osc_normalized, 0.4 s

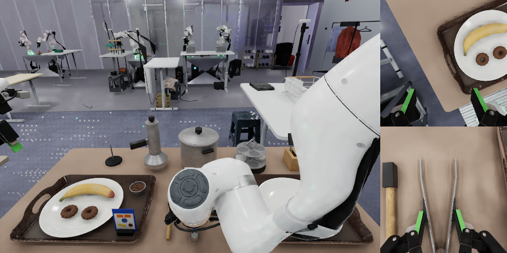R 354 -17 17, 57 -1 -82, -2 -100 0, 53. L 418 542 239, 18 -9 -98, -41 -91 0, 89. Camera -102 -24 555, 90 3 -43, 3 -100 -2

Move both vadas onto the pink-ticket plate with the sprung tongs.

[0.031, 0.014, 0.213, 0.009, 0.265, 0.028, -0.18, 0.000, 0.000, 0.000, 0.000, 0.000, 0.000, -0.99]
